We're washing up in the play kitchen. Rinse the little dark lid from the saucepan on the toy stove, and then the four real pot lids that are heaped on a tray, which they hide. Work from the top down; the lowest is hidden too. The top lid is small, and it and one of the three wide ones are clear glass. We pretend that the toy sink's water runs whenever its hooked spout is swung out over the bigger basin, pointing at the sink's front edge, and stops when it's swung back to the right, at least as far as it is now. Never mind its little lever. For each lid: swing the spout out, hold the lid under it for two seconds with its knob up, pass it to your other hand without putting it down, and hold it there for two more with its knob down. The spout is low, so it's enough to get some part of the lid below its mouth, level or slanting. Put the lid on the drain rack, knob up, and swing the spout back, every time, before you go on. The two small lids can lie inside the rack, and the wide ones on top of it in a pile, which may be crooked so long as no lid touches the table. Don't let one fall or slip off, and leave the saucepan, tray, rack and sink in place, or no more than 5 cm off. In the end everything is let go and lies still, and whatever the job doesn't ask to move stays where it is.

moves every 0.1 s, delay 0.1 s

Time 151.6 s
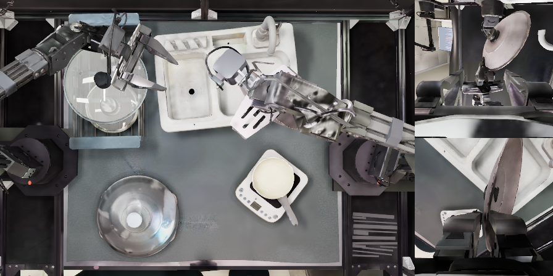C589 R529671266500600505439504421003 L482673287592506460539507592055

R522529501525470486498
R524530503527471489498
R524531503528471492498
R524532505530472495498
R524533505531472497498
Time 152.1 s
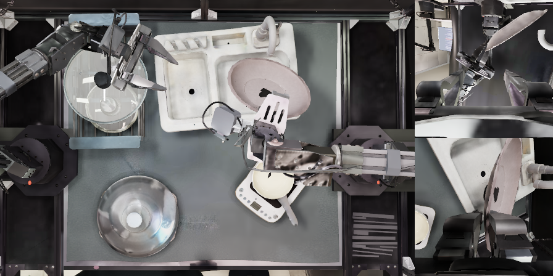C589 R537686267507589545484546413003 L482673287592506460539507592055

R522527504529476499498
R520522504526479500498
R515514505518486501498
R512508505512492501498
R508503504507497501498
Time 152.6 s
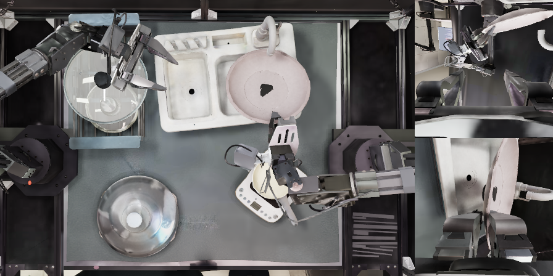C589 R543696268489567573511574433003 L482673287592506460539507592055

R507501504504500501498
R506500503
R506501502
R506501502
R506501503
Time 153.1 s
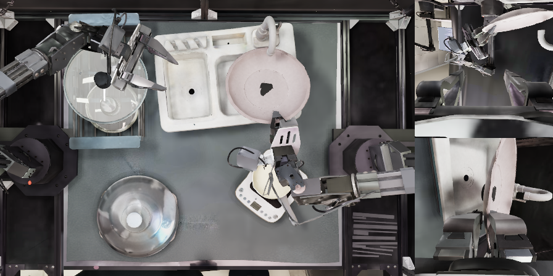C589 R543697269487565575512576437003 L482673287592506460539507592055

R505500502
R502499501
hold
hold
hold
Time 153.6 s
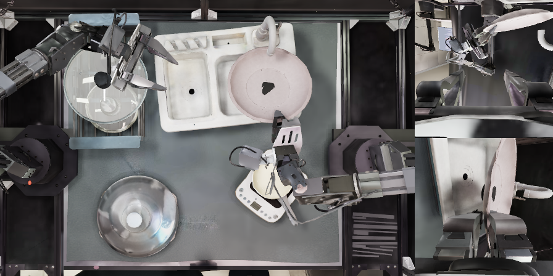C589 R544697269487564576511577437003 L482673287592506460539507592055

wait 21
R500500500499501500498
R499499500498501500498
R496494499492506499498
R491488500487511499498
R487479500479519500498
R483473499473524501498
R481467498470528504498
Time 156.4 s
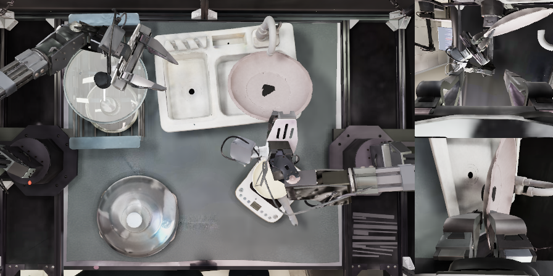C589 R542692268498577564502564423003 L482673287592506460539507592055

R480464497469530506498
R480463496470530509498
R479464495471530511498
R478466495474530514498
R479468496476531516498
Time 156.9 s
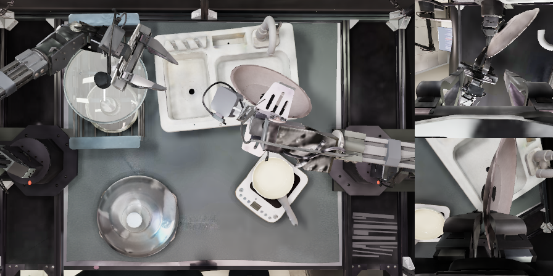C589 R534678267510597523458525413003 L482673287592506460539507592055

R479472497478531518498
R479474497479532520498
R478477497482532522498
R478479498484532523498
R479478497488532526498
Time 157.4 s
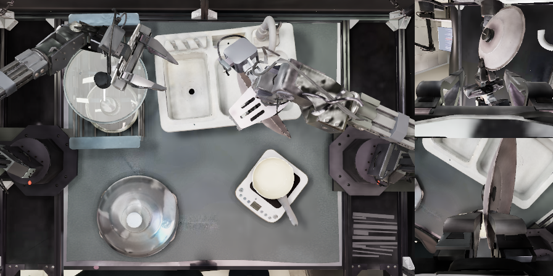C589 R525669266488599493418486444003 L482673287592506460539507592055

R482483496490532526498
R483487498494533526498 L501500499
R482490498496533526498 L502500498
R483490499499533525498 L508499491
R483490497501531525498 L515498486
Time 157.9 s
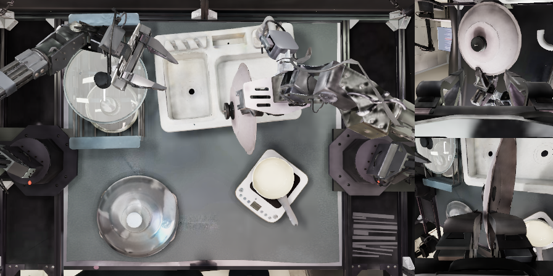C589 R518664266451587500413451495003 L482673287592506461539507592055

R484489497504528522498 L522498477
R485488497506526520498 L526498472
R489489498506519515498 L523498474
R492490498506512511498 L518498479
R496493501505506506498 L510499488
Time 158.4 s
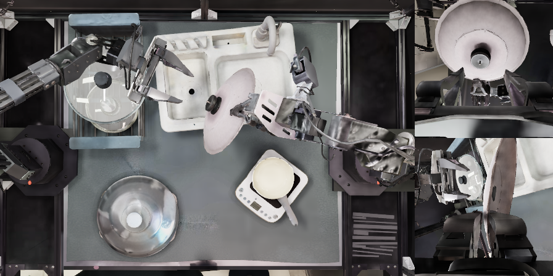C589 R512660266434570527436429528003 L491672279592506461539508592055

R498496501503502503498 L505499494
R499497500 L502499497
R499498500 L501500496
R498498499 L500500496
R498497499 L501499496
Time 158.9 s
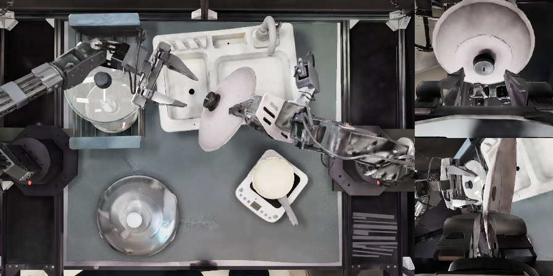C589 R511659266433567532439426529003 L493672278592506461538508592055

L500499496
hold
hold
hold
hold
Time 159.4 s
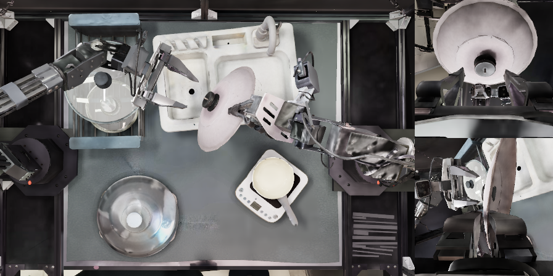C589 R511659266433567532440425528003 L493672277592506461539507592055

hold
hold
L504499499501500501500
L506499499502500503500
L513498497503500505500
L520496496504500507500
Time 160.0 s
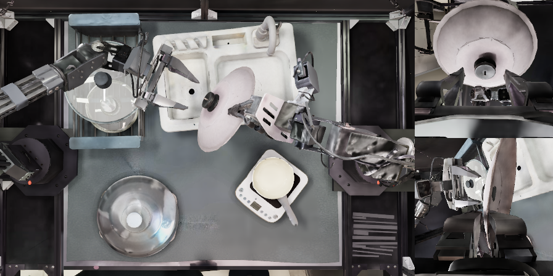C589 R511659266433567532439425528003 L494673276592509461539508592055

L524498494504500506500
L524499494503500504500
L520502496
L517505498
L511505499
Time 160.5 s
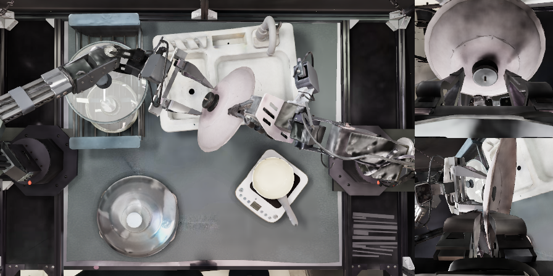C589 R511659266433567532439425528003 L502672273591516461539506592055

L508503501
L506502503
L505502503
L505501503
L504501503
L504502503500500501460
